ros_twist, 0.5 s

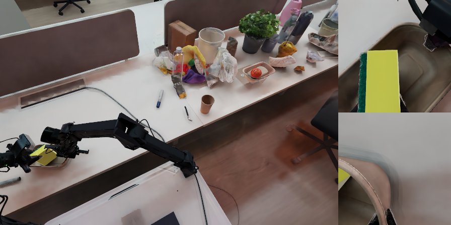R 305 175 40, 18 37 -91, -41 -81 -41, 5. L 343 272 86, 25 -60 -76, -93 -37 -1, 23. Camera -202 -86 862, 51 -28 -82, -46 -89 1

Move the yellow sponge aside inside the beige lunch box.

right_twist: {linear: {x: 0.000, y: 0.000, z: 0.000}, angular: {x: 0.00, y: 0.00, z: 0.00}}
right_gripper: {position: 0.001}
left_twist: {linear: {x: 0.009, y: 0.018, z: 0.036}, angular: {x: -0.01, y: 0.01, z: 0.51}}
left_gripper: {position: 0.019}
